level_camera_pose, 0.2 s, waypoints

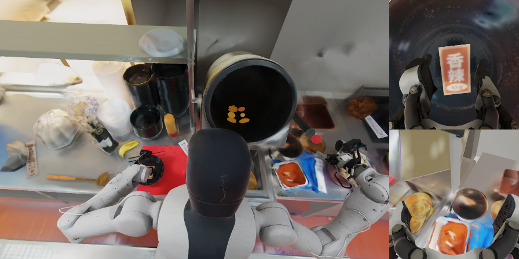R 617 804 432, -40 25 88, 91 1 41, 121. L -276 1170 459, 2 90 44, 99 5 -13, 57. Camera 1331, 1 84 54, 100 -1 0
R654701358460525588591501541121 L431792365502590544599505487057

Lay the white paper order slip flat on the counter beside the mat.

hold
